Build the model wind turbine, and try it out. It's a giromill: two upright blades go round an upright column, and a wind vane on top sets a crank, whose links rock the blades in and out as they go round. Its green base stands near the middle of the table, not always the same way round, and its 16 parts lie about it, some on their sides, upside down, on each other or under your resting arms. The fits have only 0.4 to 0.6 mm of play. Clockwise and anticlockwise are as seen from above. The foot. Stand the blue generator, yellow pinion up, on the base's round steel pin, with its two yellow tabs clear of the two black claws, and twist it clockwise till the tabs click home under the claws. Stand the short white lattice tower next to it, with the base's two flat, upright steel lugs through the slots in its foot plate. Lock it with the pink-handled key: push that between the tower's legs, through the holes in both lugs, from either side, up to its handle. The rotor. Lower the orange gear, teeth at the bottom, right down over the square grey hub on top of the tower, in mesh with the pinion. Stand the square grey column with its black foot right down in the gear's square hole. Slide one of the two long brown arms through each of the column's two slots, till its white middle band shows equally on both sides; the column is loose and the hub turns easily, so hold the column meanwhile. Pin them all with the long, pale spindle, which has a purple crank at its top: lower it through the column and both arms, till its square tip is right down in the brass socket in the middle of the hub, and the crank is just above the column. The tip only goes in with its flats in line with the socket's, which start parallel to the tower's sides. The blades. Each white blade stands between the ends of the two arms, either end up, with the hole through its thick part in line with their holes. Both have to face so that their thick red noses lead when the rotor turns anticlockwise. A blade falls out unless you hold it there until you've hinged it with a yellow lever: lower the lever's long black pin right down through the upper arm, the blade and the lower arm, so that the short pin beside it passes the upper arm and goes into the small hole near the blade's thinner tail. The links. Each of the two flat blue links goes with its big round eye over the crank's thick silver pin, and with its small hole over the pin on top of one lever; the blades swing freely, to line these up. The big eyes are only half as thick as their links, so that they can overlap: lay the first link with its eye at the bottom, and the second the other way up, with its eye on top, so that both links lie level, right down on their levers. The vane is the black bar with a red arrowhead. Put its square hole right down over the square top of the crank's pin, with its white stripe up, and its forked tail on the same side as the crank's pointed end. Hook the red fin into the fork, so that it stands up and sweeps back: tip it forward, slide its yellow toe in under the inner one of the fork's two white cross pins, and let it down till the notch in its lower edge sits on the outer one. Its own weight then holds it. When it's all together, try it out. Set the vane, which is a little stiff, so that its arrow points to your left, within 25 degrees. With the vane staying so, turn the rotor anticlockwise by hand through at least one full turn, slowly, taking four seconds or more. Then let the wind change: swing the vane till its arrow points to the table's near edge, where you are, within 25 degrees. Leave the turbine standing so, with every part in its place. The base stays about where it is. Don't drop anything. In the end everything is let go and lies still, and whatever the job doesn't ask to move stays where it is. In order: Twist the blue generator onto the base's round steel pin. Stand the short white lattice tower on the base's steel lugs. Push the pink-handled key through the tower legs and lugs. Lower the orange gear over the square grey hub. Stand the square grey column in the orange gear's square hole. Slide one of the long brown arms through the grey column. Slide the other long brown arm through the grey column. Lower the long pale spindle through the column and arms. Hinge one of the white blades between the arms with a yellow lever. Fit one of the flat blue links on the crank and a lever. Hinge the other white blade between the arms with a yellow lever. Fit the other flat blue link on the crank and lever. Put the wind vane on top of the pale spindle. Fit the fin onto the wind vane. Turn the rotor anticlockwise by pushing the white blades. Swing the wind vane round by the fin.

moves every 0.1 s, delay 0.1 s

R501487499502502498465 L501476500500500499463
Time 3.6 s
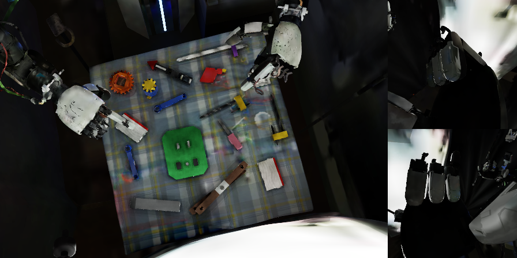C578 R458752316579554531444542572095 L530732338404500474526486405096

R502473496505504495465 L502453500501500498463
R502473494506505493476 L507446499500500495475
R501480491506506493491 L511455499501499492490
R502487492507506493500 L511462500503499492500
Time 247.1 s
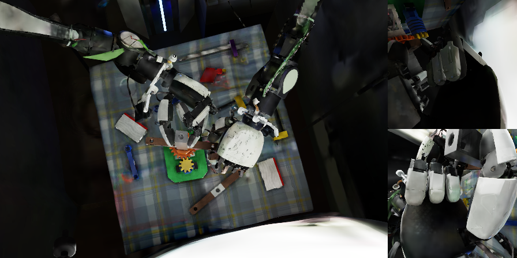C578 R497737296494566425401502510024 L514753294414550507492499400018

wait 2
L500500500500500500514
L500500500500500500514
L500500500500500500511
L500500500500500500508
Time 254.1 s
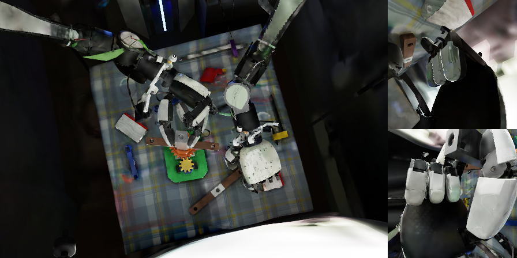C578 R497737296494566425401502510024 L533773279445571456562499421032

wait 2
L497502499500500500489
L497504498500500500489
L497503499500500500493
L499502500
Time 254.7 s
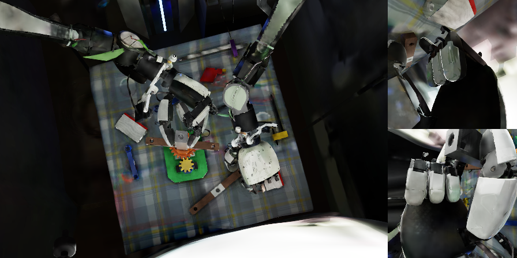C578 R497737296494566425401502510024 L532774278445571456562499421022

L500502500
L500502500
L500502501
L499503500500500500494
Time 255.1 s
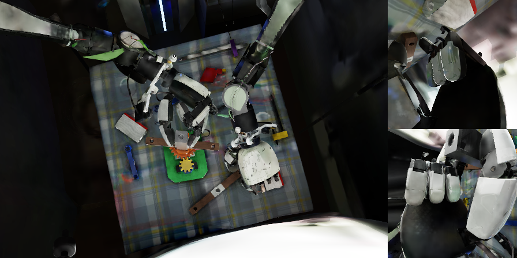C578 R497737296494566425401502510024 L532774278445571456562499421022

L499503500500500500494
L499503501
L499502501
L500502501
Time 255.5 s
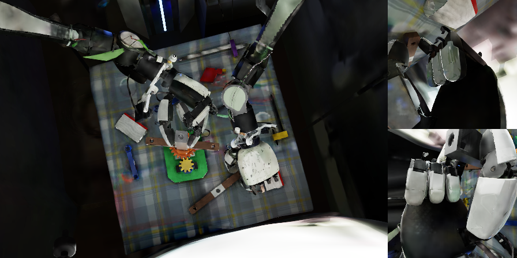C578 R497737296494566425401502510024 L531774278445570455562499422018

L500502501
L501501502500500500494
L501501502500500500494
L501501502
L502500501
L502500501
